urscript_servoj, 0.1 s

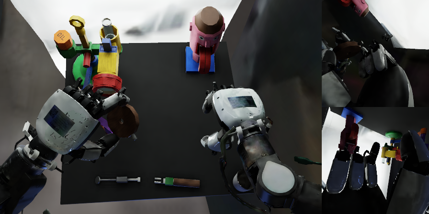R joints -13 -42 25 -86 -47 45, 384 -118 161, 12 74 -66, -99 8 -10, 51, tips 41 104 63, 43 28 70, 24 70 -1, 38 69 -17, 50 68 -32. L joints 38 -31 32 3 -60 57, 366 71 263, 14 -82 -55, 67 -33 67, 63, tips 20 -113 79, 21 -23 80, 20 -72 15, 37 -71 4, 53 -69 -8. Camera 150 -3 854, 37 -2 -93, -3 -100 0
servoj([-0.2302, -0.7388, 0.4371, -1.5018, -0.8246, 0.7776]) # right
rq_move(117) # right
set_thumb([0.041, 0.104, 0.063]) # right
set_index([0.043, 0.028, 0.070]) # right
set_middle([0.024, 0.070, -0.001]) # right
set_ring([0.038, 0.069, -0.017]) # right
set_little([0.050, 0.068, -0.032]) # right
servoj([0.6645, -0.5371, 0.5614, 0.0446, -1.0411, 0.9866]) # left
rq_move(89) # left
set_thumb([0.020, -0.113, 0.079]) # left
set_index([0.021, -0.023, 0.080]) # left
set_middle([0.020, -0.072, 0.015]) # left
set_ring([0.037, -0.071, 0.004]) # left
set_little([0.053, -0.069, -0.008]) # left

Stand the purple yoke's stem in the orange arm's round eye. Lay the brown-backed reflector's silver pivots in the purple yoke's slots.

servoj([-0.2121, -0.7073, 0.4453, -1.4628, -0.8174, 0.8323]) # right
rq_move(93) # right
set_thumb([0.041, 0.105, 0.063]) # right
servoj([0.6751, -0.6510, 0.5313, -0.0038, -1.1043, 1.1555]) # left
rq_move(204) # left
set_index([0.020, -0.023, 0.080]) # left
